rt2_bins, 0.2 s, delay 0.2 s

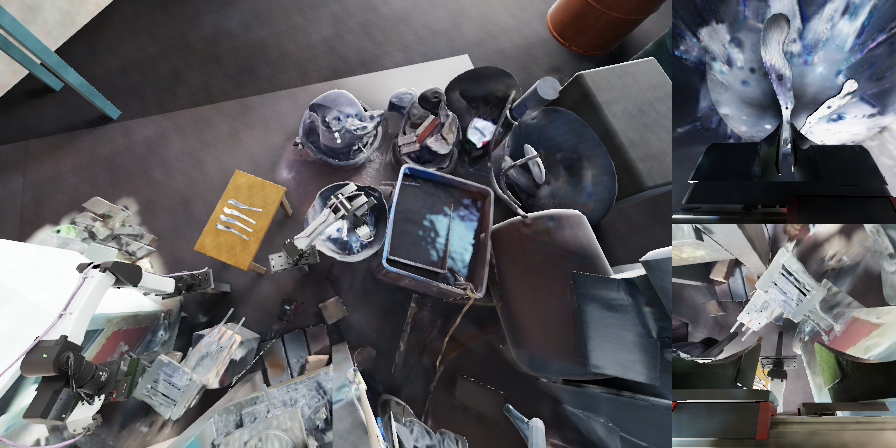R 276 -273 589, 48 -1 -88, -1 -100 0, 87. L -161 558 37, 14 2 -99, 27 -96 2, 11. Camera 221 358 1477, -26 7 -96, 24 97 1

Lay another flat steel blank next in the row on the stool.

0 128 128 128 128 128 128 0 130 126 163 128 128 128 255
